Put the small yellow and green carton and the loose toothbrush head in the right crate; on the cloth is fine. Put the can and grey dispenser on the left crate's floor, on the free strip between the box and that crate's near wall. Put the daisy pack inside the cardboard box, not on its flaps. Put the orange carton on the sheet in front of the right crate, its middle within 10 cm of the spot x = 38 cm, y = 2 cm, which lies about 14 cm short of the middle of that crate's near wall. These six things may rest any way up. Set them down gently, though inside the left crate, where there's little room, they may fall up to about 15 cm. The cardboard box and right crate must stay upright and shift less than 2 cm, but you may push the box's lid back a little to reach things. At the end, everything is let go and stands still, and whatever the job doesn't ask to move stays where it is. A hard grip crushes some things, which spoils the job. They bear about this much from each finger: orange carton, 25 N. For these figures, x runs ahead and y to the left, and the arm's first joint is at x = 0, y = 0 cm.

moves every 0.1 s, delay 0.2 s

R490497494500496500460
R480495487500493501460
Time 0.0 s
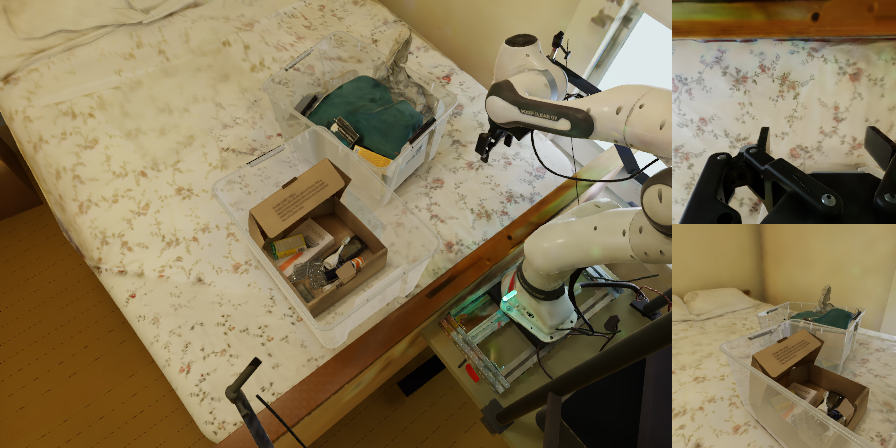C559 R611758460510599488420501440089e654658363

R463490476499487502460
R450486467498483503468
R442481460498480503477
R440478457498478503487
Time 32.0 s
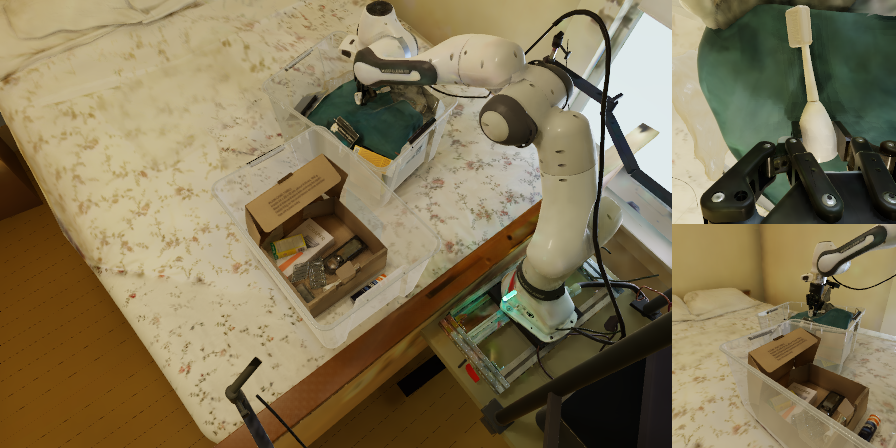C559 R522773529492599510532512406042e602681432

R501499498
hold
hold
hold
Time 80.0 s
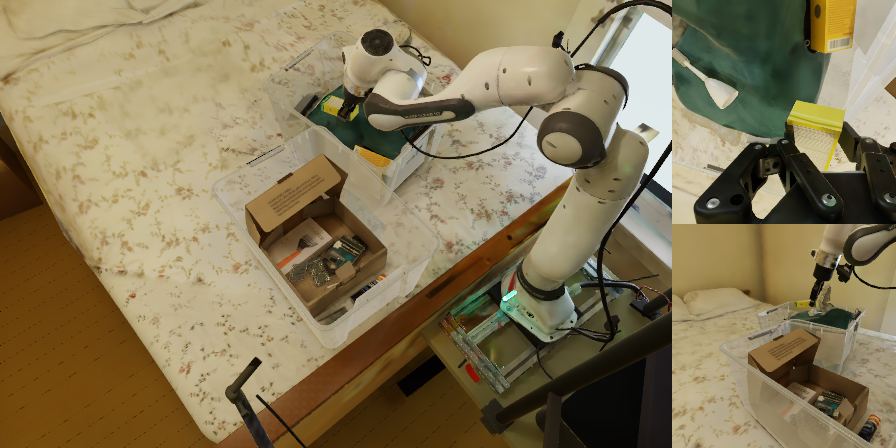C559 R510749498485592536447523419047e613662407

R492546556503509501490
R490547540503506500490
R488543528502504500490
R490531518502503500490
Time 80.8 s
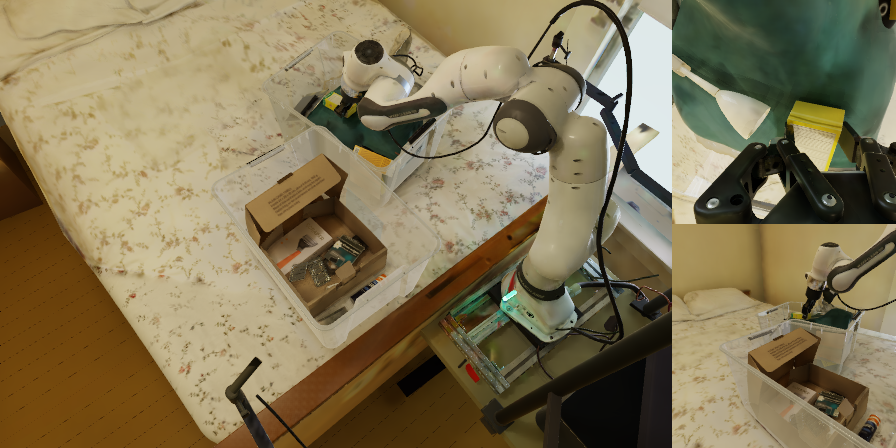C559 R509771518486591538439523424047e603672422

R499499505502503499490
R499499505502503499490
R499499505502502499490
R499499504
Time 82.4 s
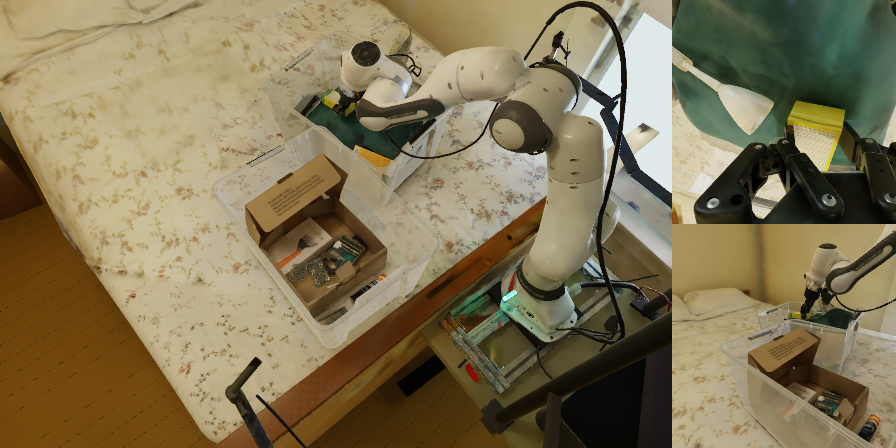C559 R508771520487591541438525426047e602674423

R501499499500500500512
R501499499500500500512
R501499499500500500505
hold
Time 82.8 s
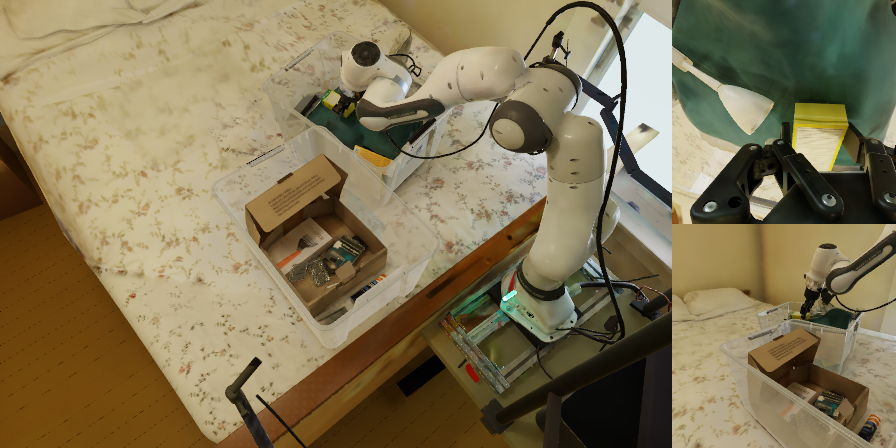C559 R508771520487591541438525426059e602674422

hold
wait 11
R501491496497499499500
R501480493495498499500
R506468481490496498500
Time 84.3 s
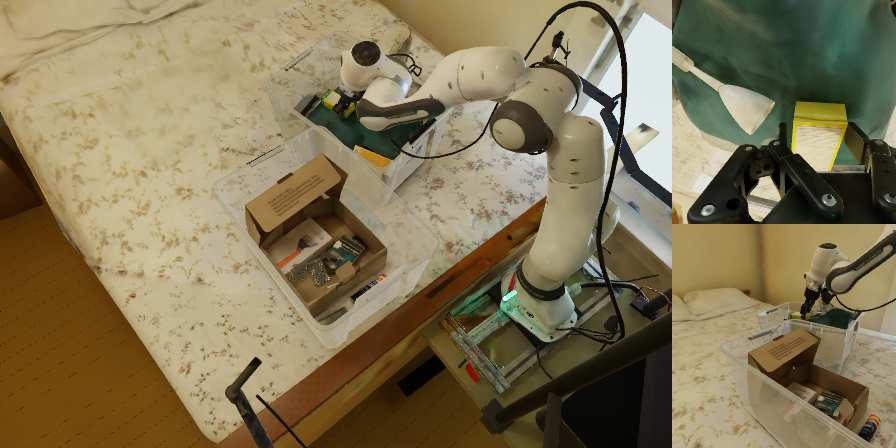C559 R509771520488591540438525426059e603673422

R509460472486494497500
R518467460484492497500
R525477452483491497500
R531492446483491497500
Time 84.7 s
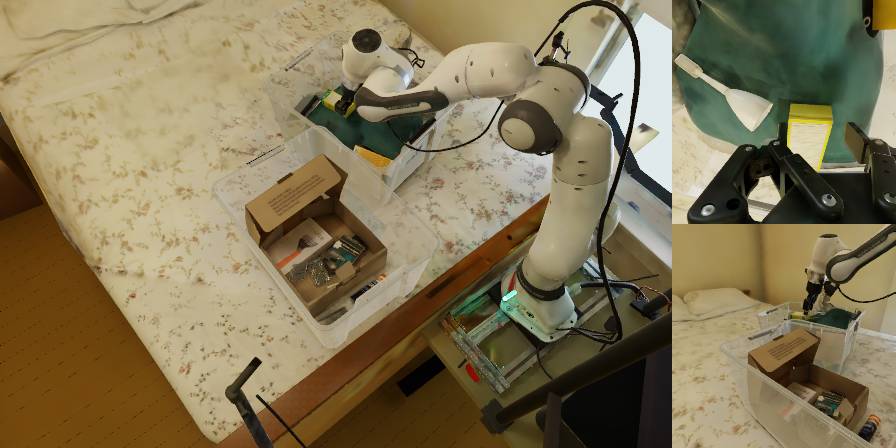C559 R512762512491595530441519422059e606669418

R535502442483491497500
R539514444483491496500
R542522448484490496500
R542534460485490496500
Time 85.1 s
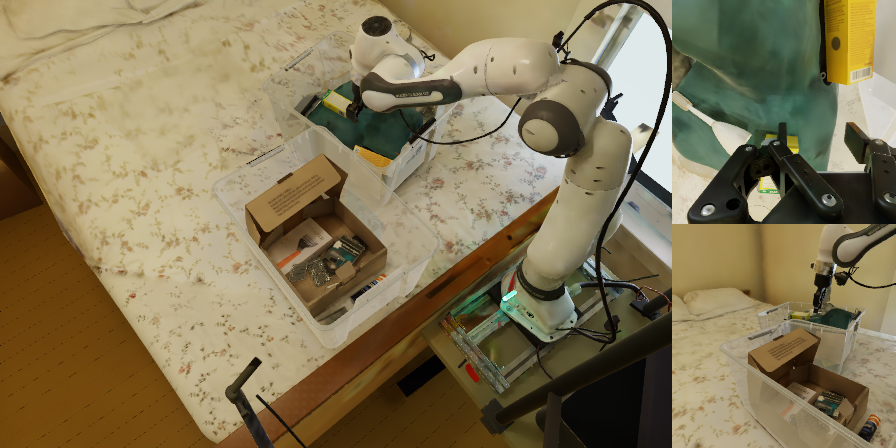C559 R521760496495599513448508415059e612664413

R541543469487491497500
R528533482491494499500
R514519491494496501500
R501505498498498503500
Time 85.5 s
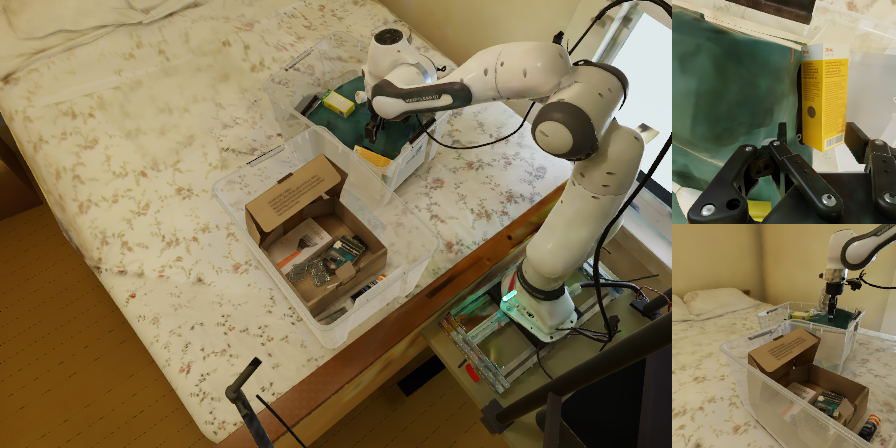C559 R534771485501600499455500411059e616662410

R494498502499498504500
R493497502500499504500
R494497503499499504500
R495498503500499503500
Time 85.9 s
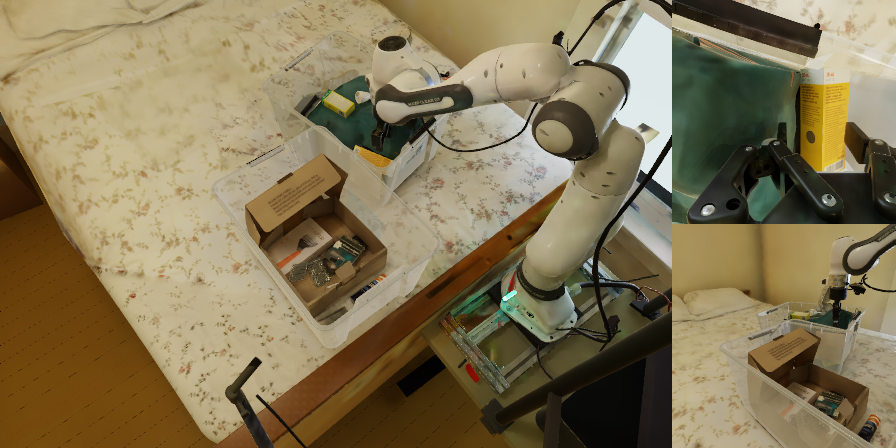C559 R536773484502600498457499410059e616662410

R496499504
R496500503
R497501502
R498501501
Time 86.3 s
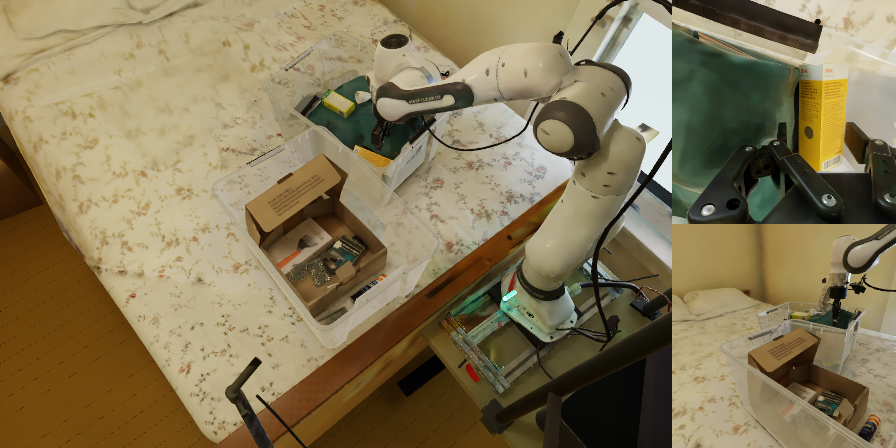C559 R535772485499600497457497410059e617662410

R499502501
R499502501
R499502501
R499502501
R499502501
R499502501
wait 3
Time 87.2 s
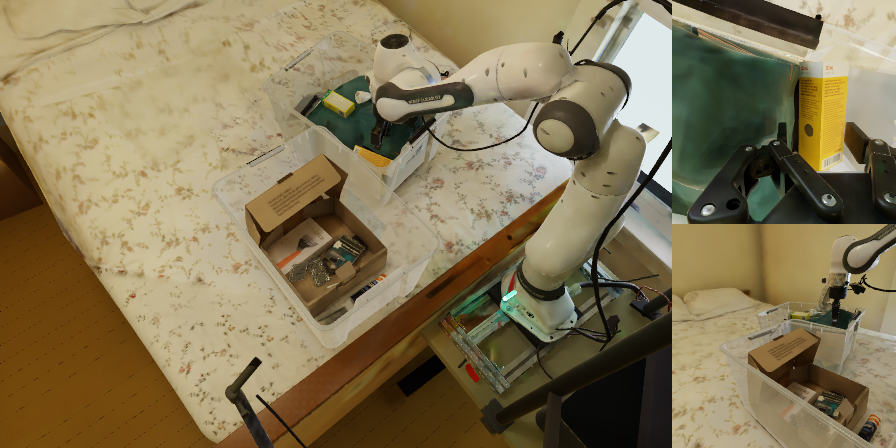C559 R535773485499600497458497410059e617662410

hold
hold
hold
R500502500500500500460
R501505500501500500460
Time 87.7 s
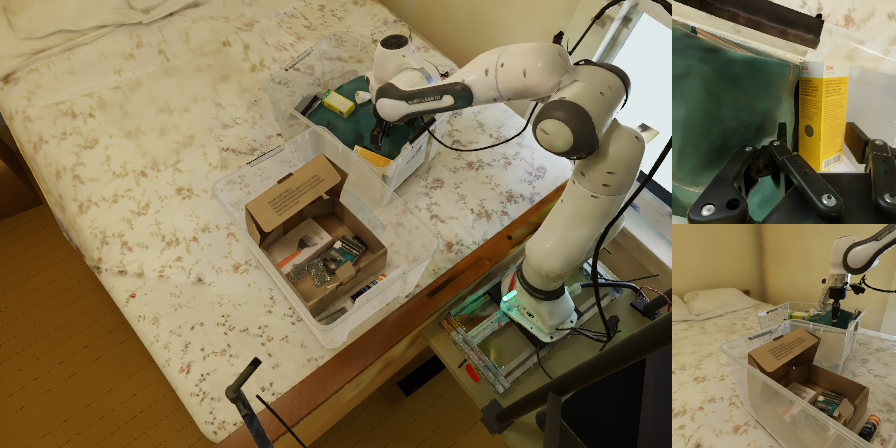C559 R535773485499600497458497410059e616662411

R501508500501500500460
R503511499501500500460
R504513498501500499465
R505514498501500499474
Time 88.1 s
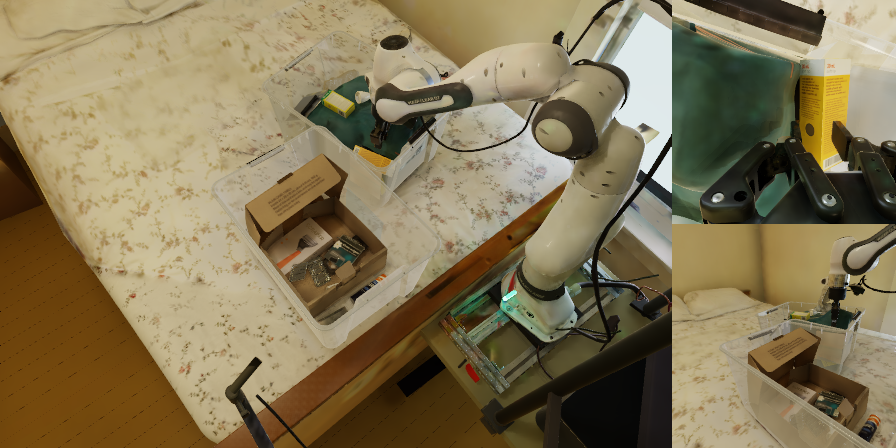C559 R534774485498600498458497410026e616662411

R505518498501500499484
R505522499502500499493
R506525499
R506527499
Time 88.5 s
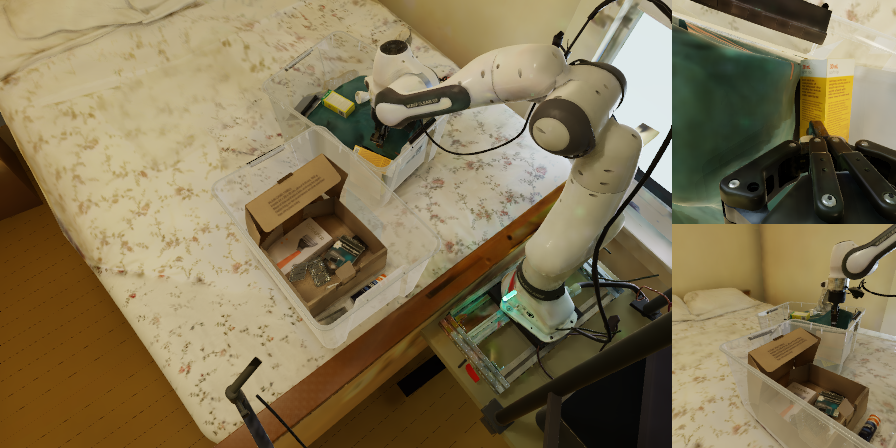C559 R534778485498600498458497410000e615663413

R506520499
R506512499
R506505500
R506502499
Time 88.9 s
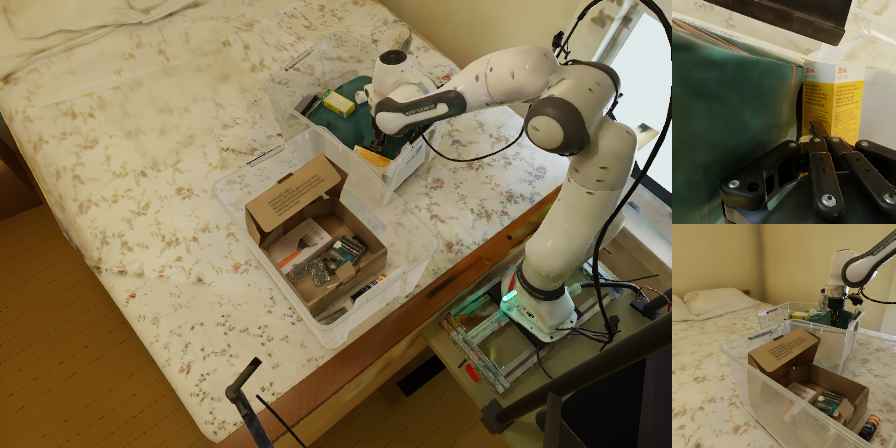C559 R534785485498600498458497409000e614664414

R504500496
R503500493
R501498491
R500496488500501499500
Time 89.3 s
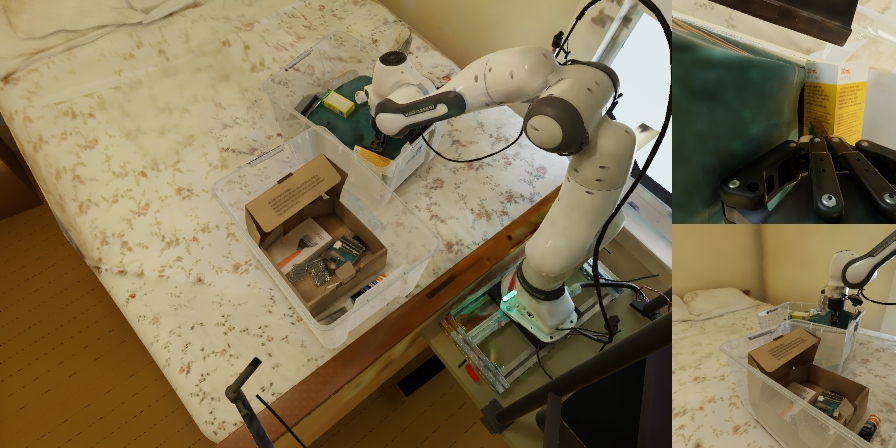C559 R534785485498600498458497409000e614664415

R499495486499501500500
R498493484497501500500
R497492481496501501500
R496492479494501501500
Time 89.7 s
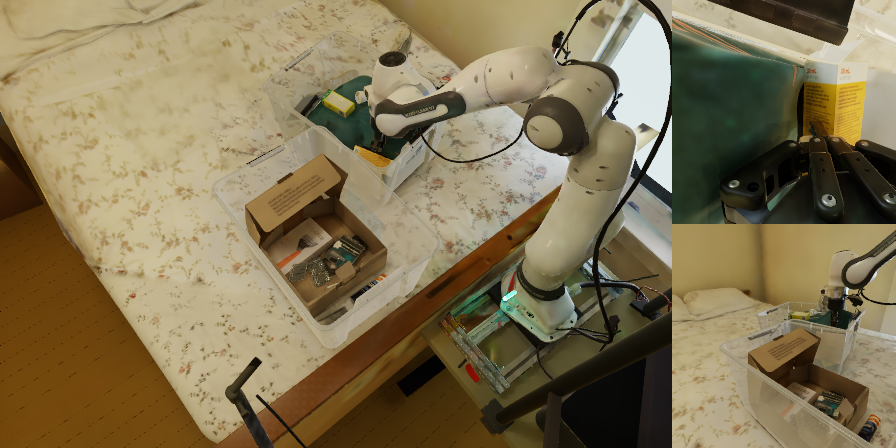C559 R534785485498600498458498409000e614664414

R497493479495500501500
R498494480495500500500
R499496481496499500500
R500497482496499500500
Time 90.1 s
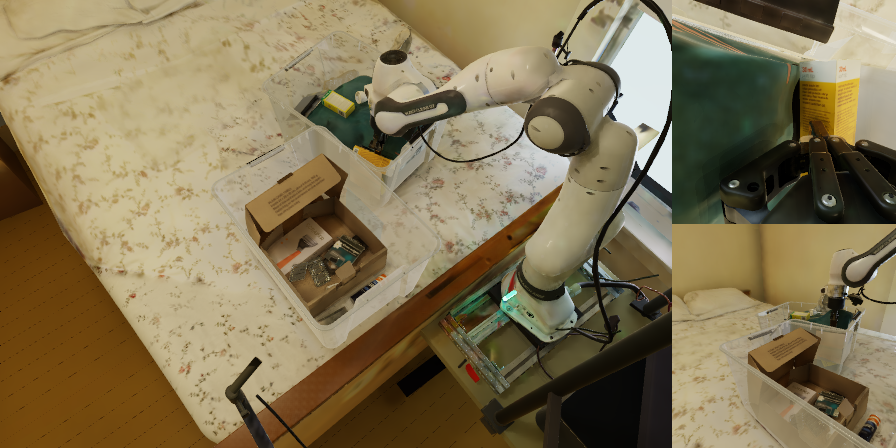C559 R533783484496600497457496410000e614664414

R500497483496499499500
R500497483496499499500
R501498483496499499500
R501499484496499499500
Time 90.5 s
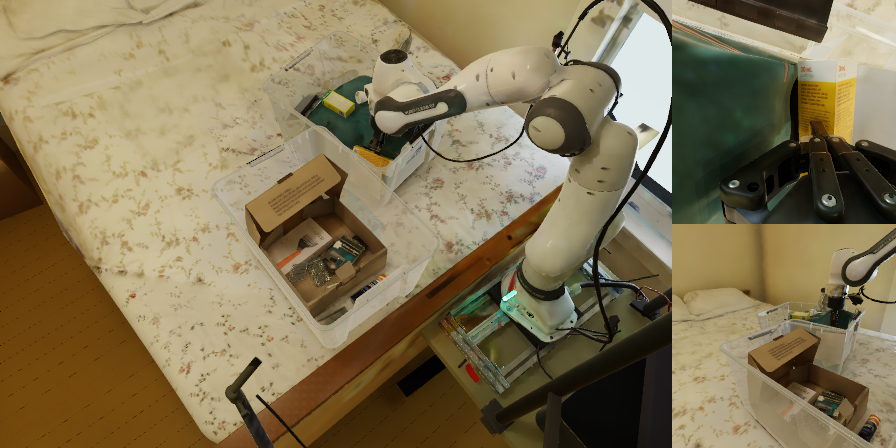C559 R533783483496600496457495410000e614664414

R501500485497499499500
R501501486497499499500
R501501486497499499500
R501501486497499499540
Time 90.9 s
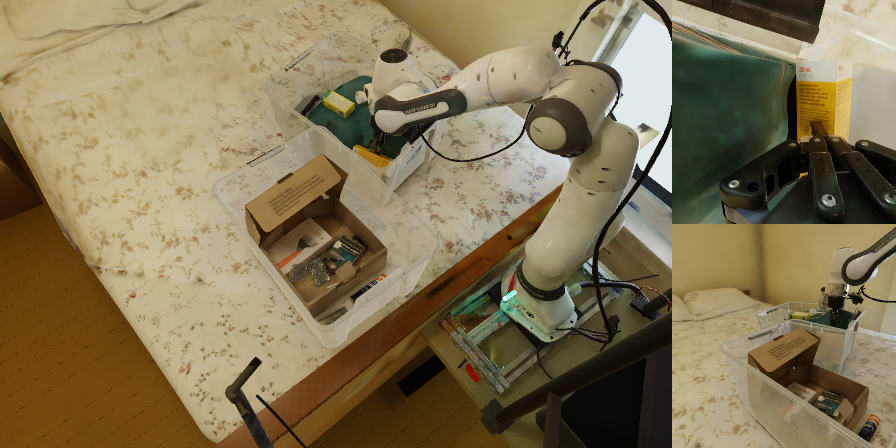C559 R533782483496600496457495410000e615663413

R501501486497499499540
R501502486497499499540
R501503485497499499540
R500506483496499499532
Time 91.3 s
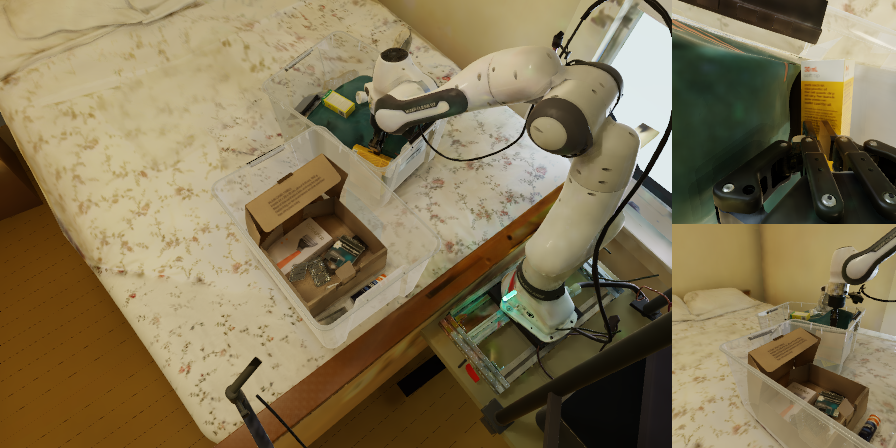C559 R533781483496600497457495410022e615663413

R500508483496499499523
R500509483496499498514
R500510483496499498505
R501510485496499498500
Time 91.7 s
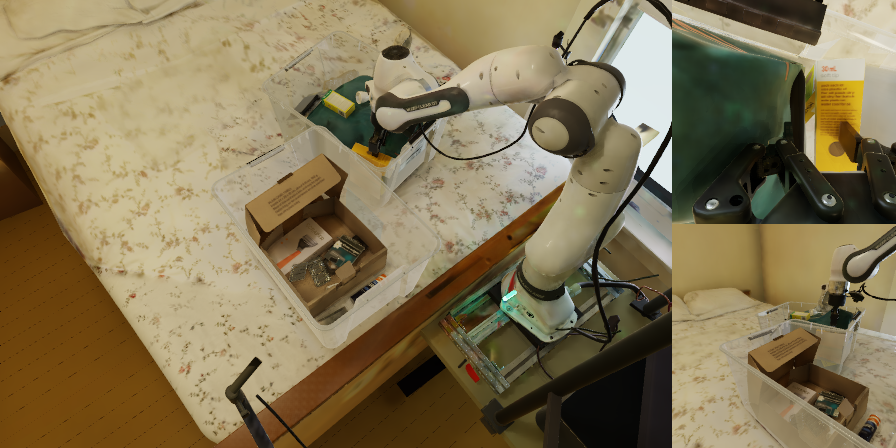C559 R533780483495600497457495410054e615663412

R502510486497499498500
R502511488497499498500
R502511488497499498500
R503511488497499498500
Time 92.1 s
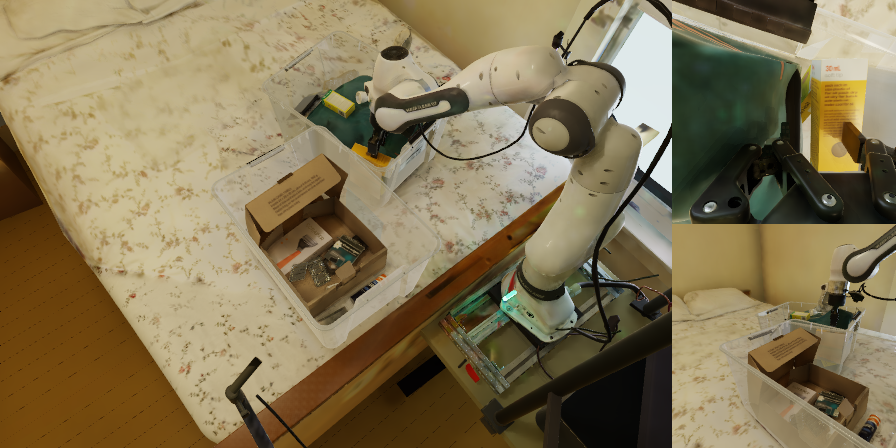C559 R532780482495600496457495410054e615663412

R503511488497500498500
R503511488497500498500
R503511488497500498500
R503511488497500498500
R503511488497500498500
R503511488497500498500
R503511488497500498500
R503511488497500498500
R503511488497500498500
R503511488497500498500
R502511486490500501500
R501511485484499504500
R501511484480499506500
R500511485479498506500
R498510489484499504500
R497508491487499503500
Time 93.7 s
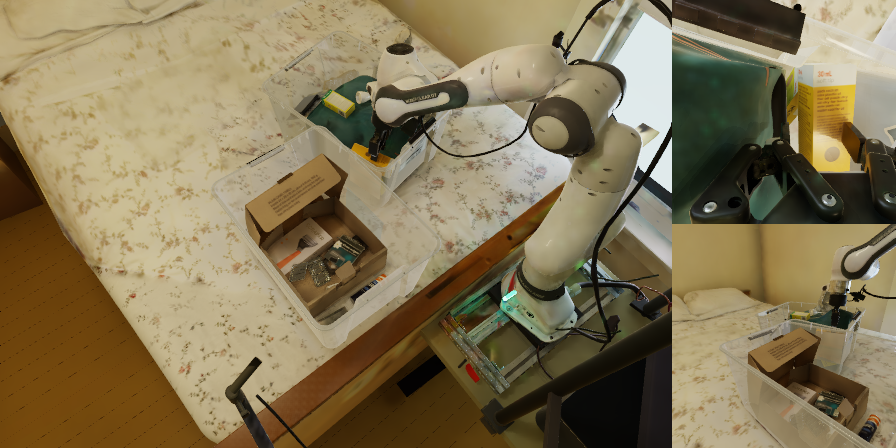C559 R532780478489598482458479412054e616663414

R496506491489498503500
R495503490488498503500
R496503492490498502500
R497502497493499501500
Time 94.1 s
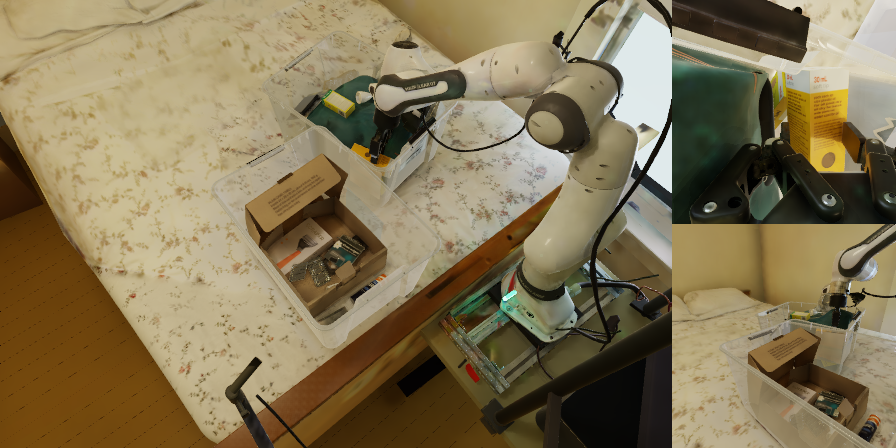C559 R532781475485595472459468414054e615664416

R499503502500499499500
R499504503505500497500
R500505504509499495500
R500508505511500494500
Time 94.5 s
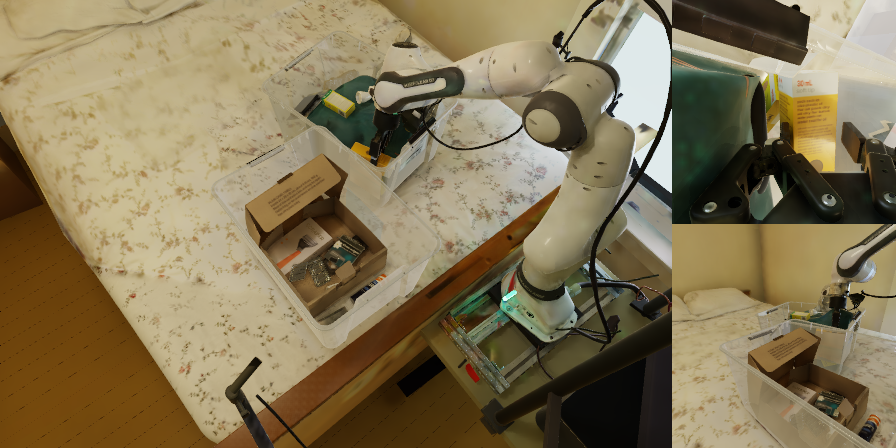C559 R531782475485594469460466415054e615665418

R501507503509501495500
R502504502506501497500
R504502501504501498500
R504501501503502498500
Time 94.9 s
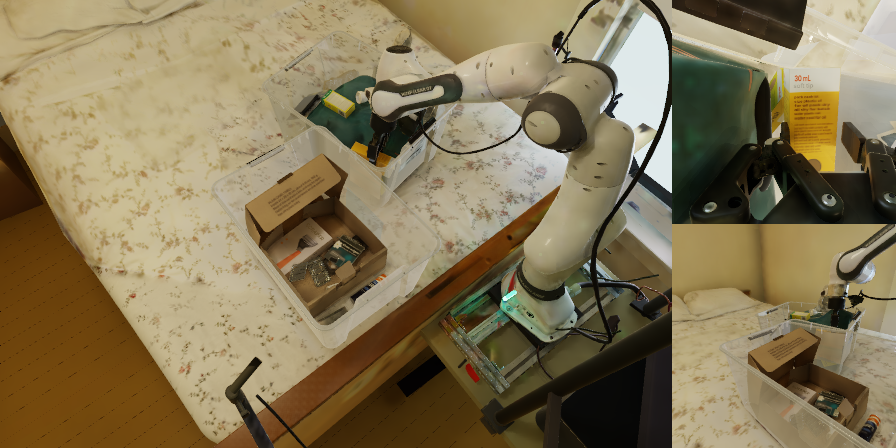C559 R530784476489596476460473412054e614665417

R504500501503501498500
R504500501503501498500
R504499501503501498500
R504499501
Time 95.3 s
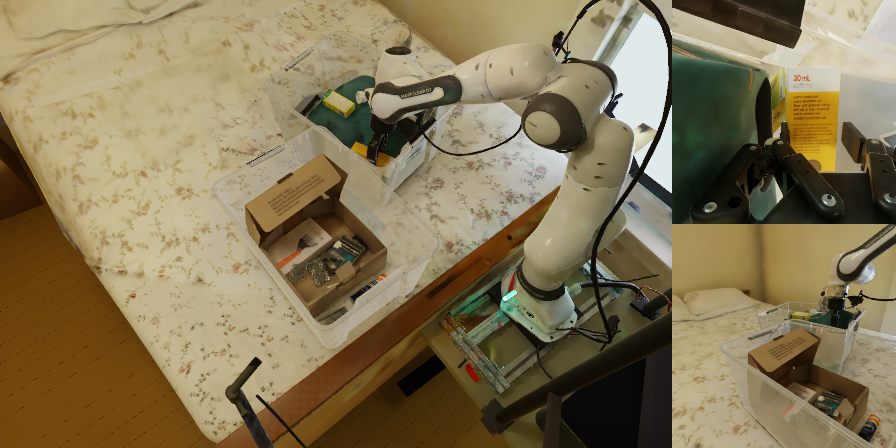C559 R531784476489597477460475412054e614665417

R504499501
R503499501
R502499502
hold
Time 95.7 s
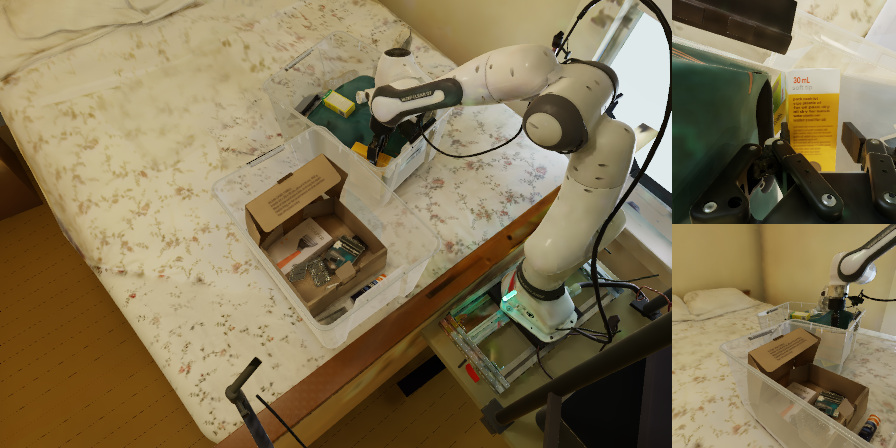C559 R531784475490597479459477412054e614665416

hold
hold
hold
hold
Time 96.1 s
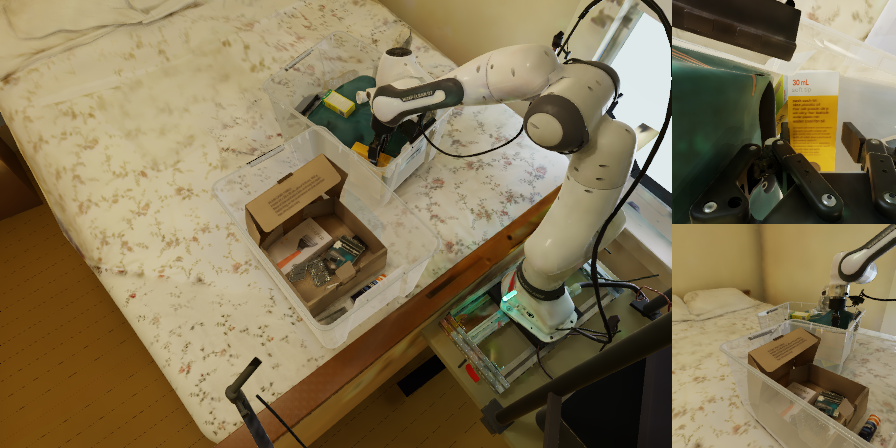C559 R532784476490597479458477412054e614664416

R499500500499500501487
R499500500499500501487
R499500500499500501490
R498501499
R498501498
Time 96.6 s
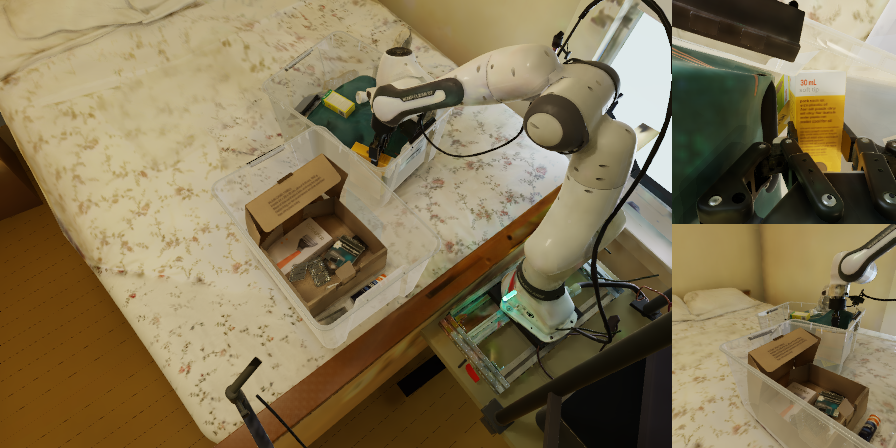C559 R532784476490597479458477412041e614664416

R498501498
R498501498
R498501498
R498501498
R498501498
R498501499
R498501499
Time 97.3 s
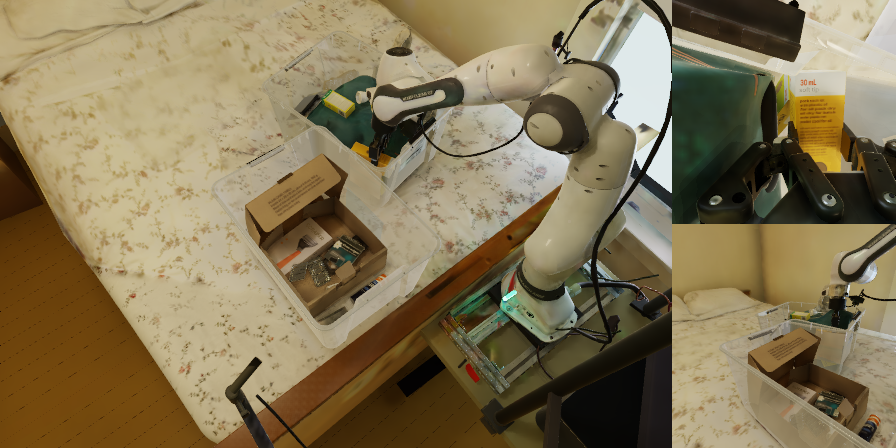C559 R532784476490597479458477412041e614664416

R499501499
R499501499
R499501499
R499500499
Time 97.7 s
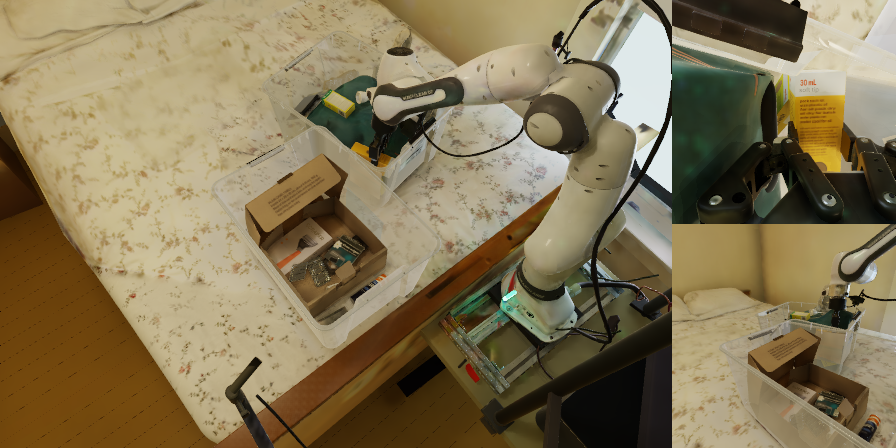C559 R532784476489597479459476412041e615664416

R499500499
R499500499
hold
R498490501501500499500
R497479504503500498500
R497468506504500497500
R498457509506500497500
R501441510507500496500
R503430509509500496500
R514420506510501494500
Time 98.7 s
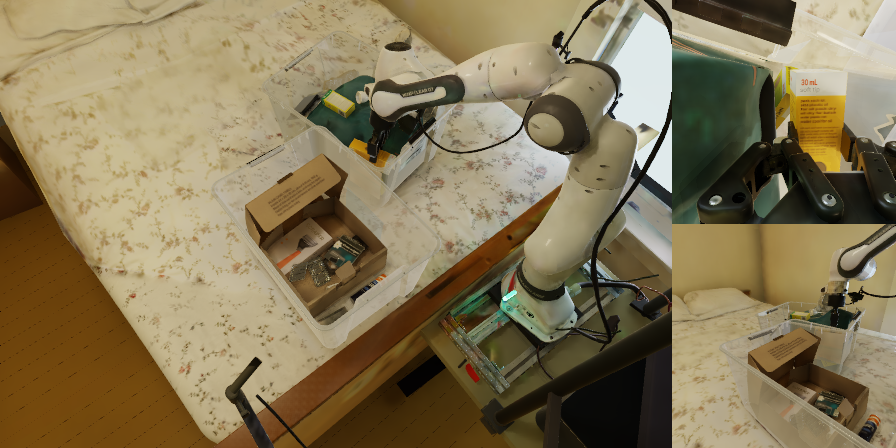C559 R530777477490597480459478412041e616663414

R524417503511501493500
R545433492510502493500
R562450483510503493500
R577472474509504493500
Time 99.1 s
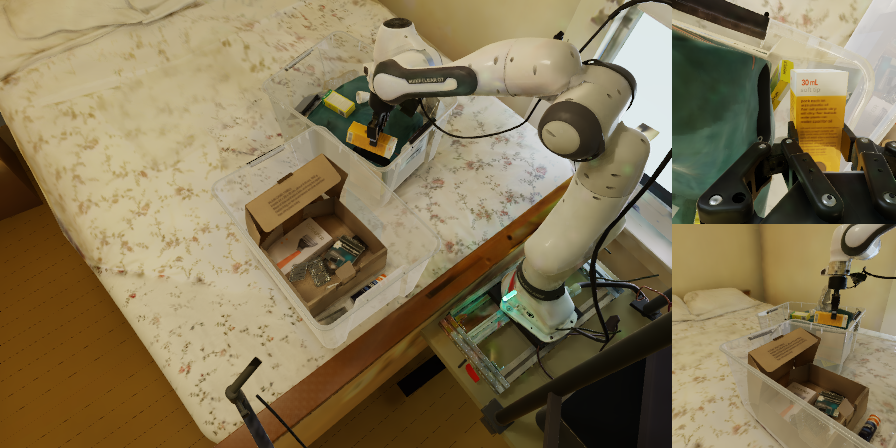C559 R531757476493599486460484410041e620659405

R588487469509505493500
R593499466508504493500
R593506465508504494500
R585522469508503495500
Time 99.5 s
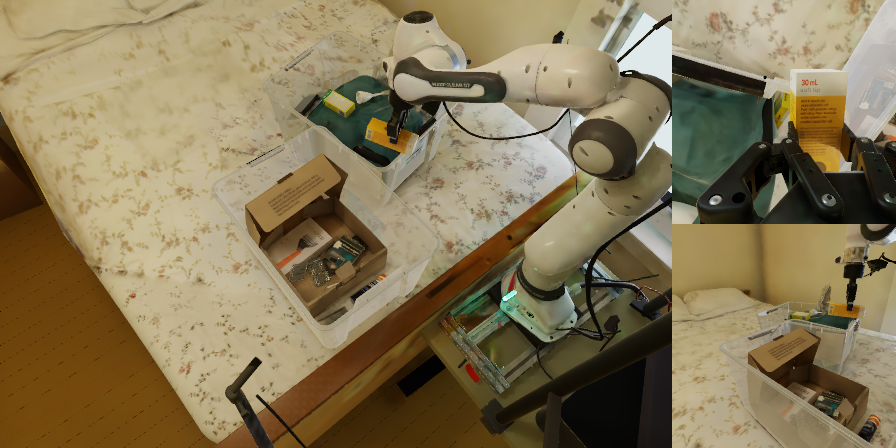C559 R548751467498599490457490410041e630655391

R577536475508502497500
R561554485508501498500
R548565494507500499500
R537572500506500500500
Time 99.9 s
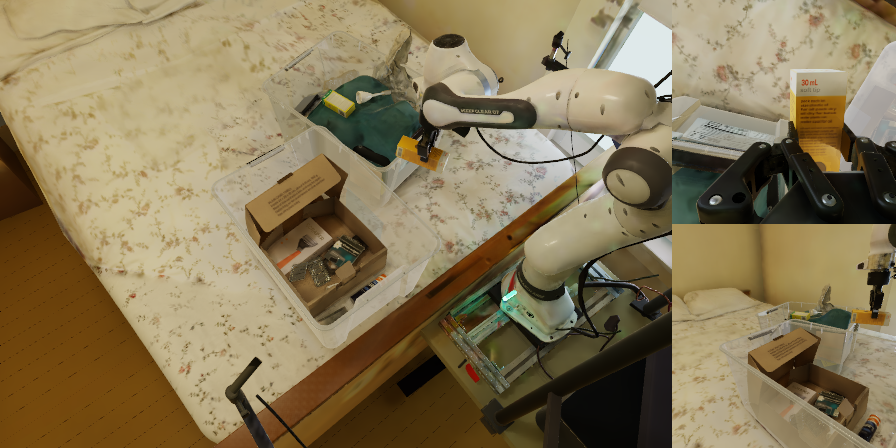C559 R568761457502600492454494411041e638654378

R530574504505500500500
R526575506505499500500
R523577508504499500500
R518578509503499500500
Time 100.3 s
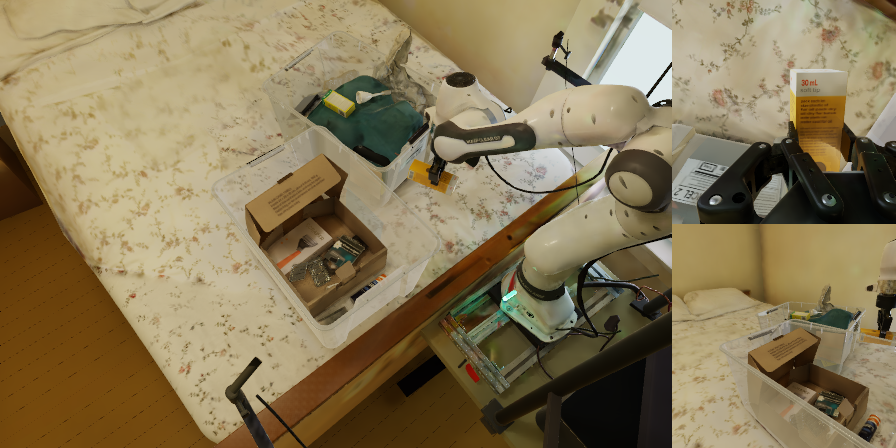C559 R576783454502600494453496412041e637655380

R513579509
R508572510
R505566510
R503551511
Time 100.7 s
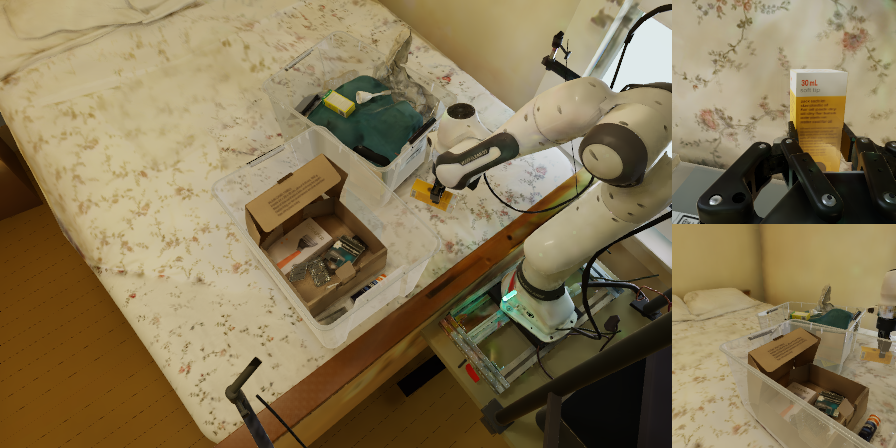C559 R580806454502600495454497411041e629656394

R502537511
R500525513
R499517514503500500500
R499509514504500500500
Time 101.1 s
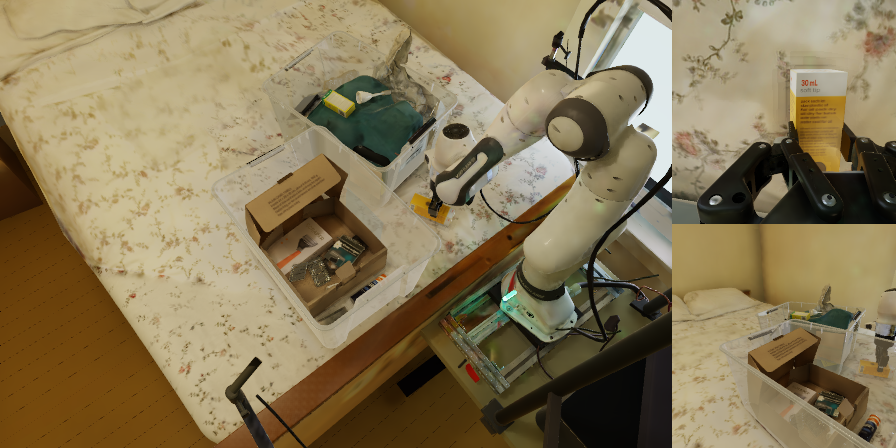C559 R581820453503600494455496411041e622660409

R500504513503500500500
R501501511503500500500
R501499510503500500500
R501499510503500500500
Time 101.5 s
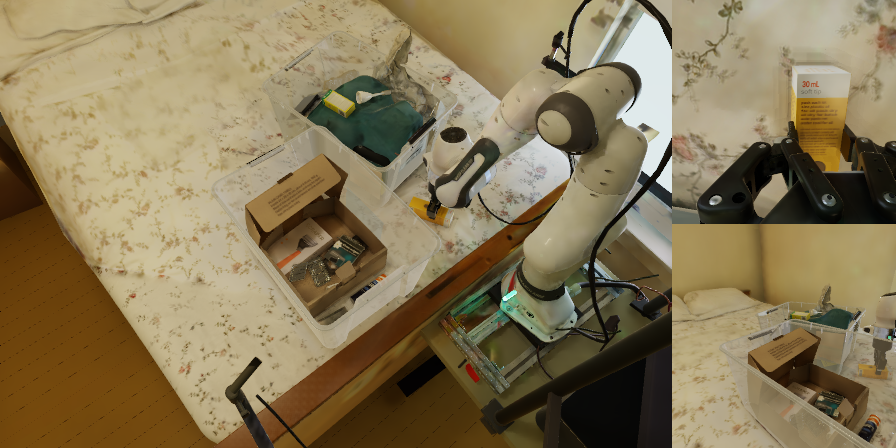C559 R580822454503600495455496411041e620662413

R501499510503500500500
R500499508
R500500505
R499500502
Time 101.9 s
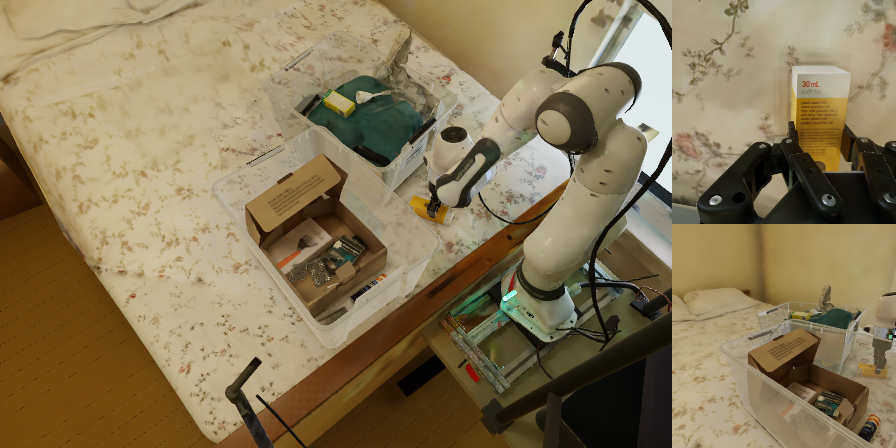C559 R581822456503600496455498411041e620662413

hold
hold
hold
R499499500500500500518
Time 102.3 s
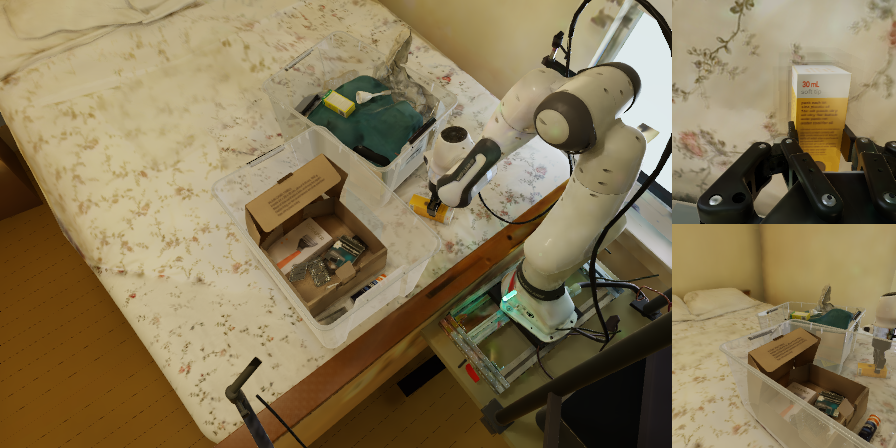C559 R581823457503600497455499411041e620662413

R499499499500500500518
R500499499500500500515
R500500499500500500506
hold
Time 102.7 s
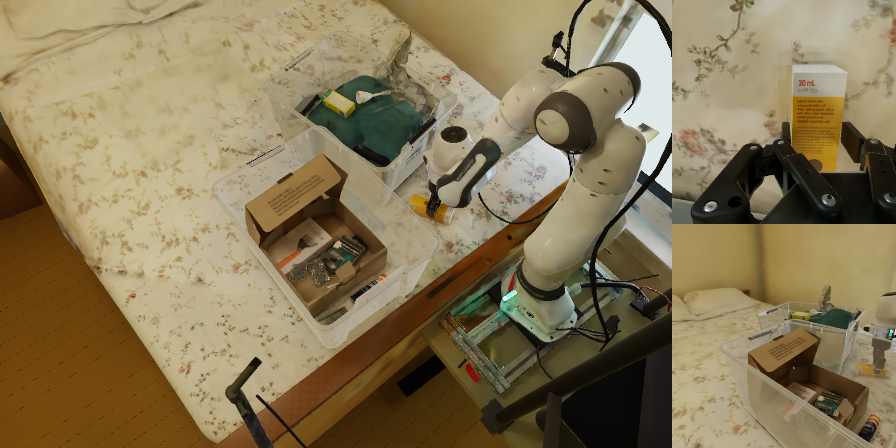C559 R580822457503600497455499411059e620662413

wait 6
R501490499
R501479499
R502467498
R505456496
R511444492
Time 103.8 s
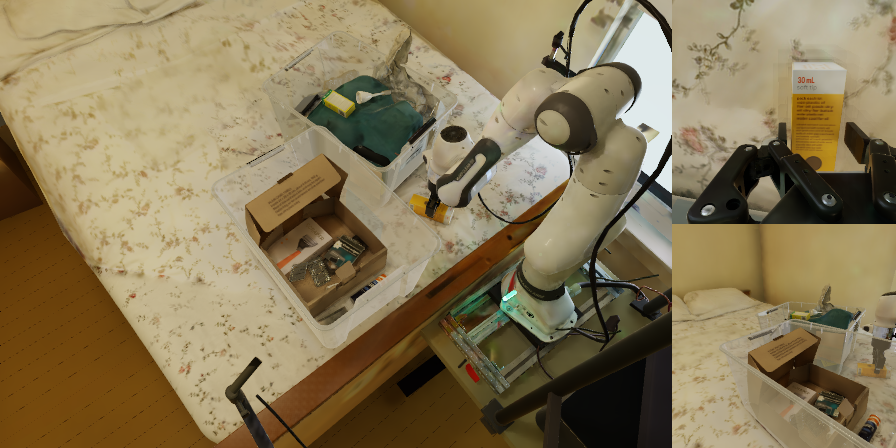C559 R579821457502600498454499411059e621661410

R517436488
R522430483
R524427479
R520445480
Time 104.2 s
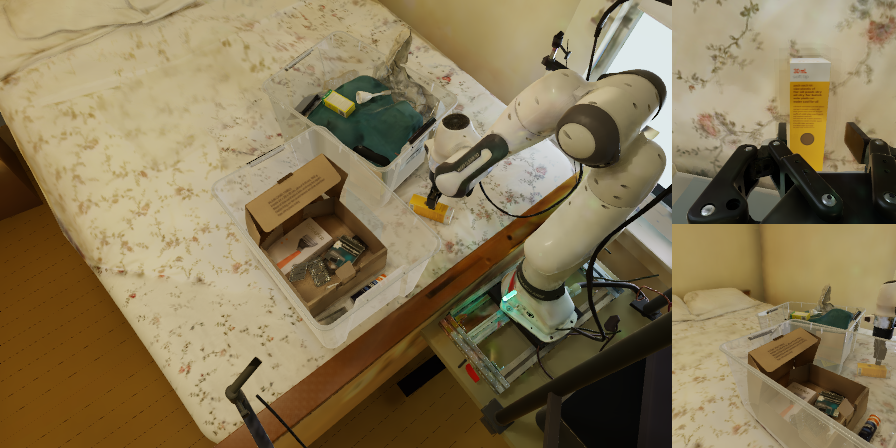C559 R580806457503600498453499412059e628657397

R514464482
R510483485
R507494487
R505498489497499501500
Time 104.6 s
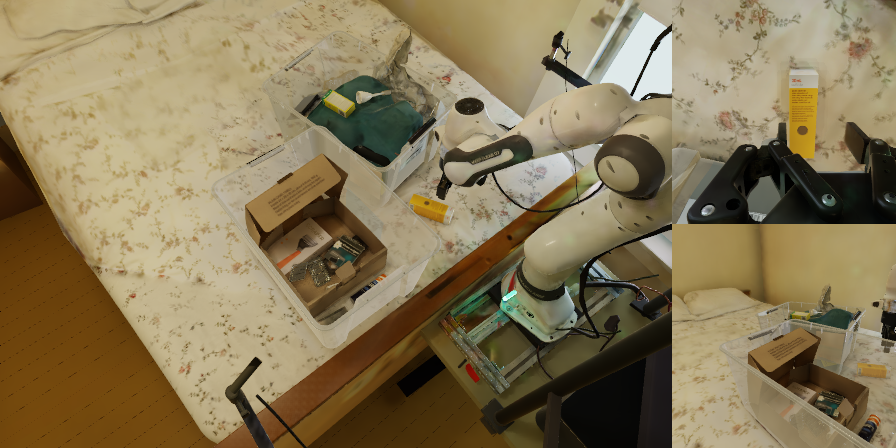C559 R584793455503600500453501412059e637654382

R503498491497499501500
R502497493
R502496496
R501497498
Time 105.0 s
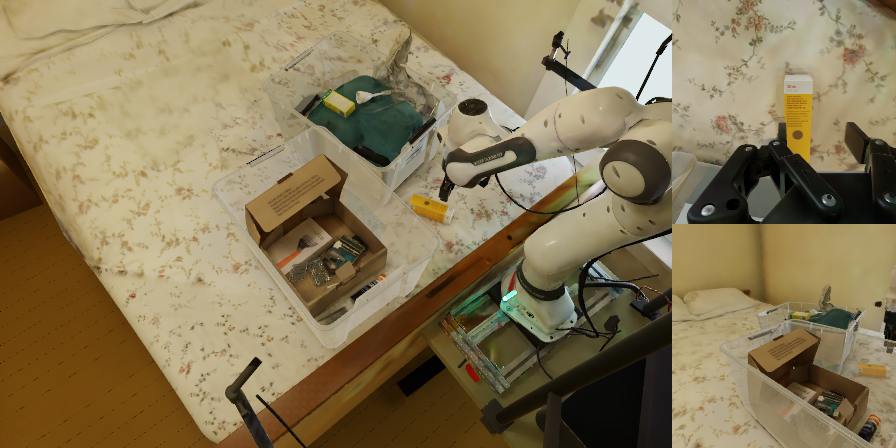C559 R585793453502600497454499411059e638654380

R501498499
hold
hold
hold
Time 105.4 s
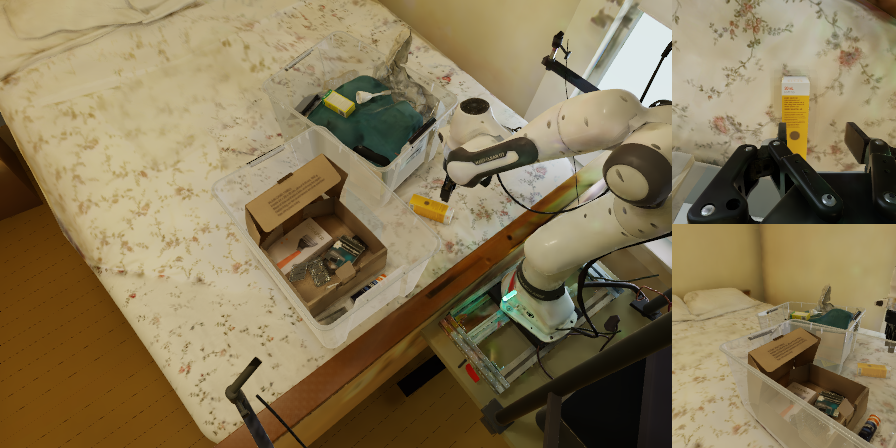C559 R585792452502600497454499411059e639654379

hold
hold
hold
hold
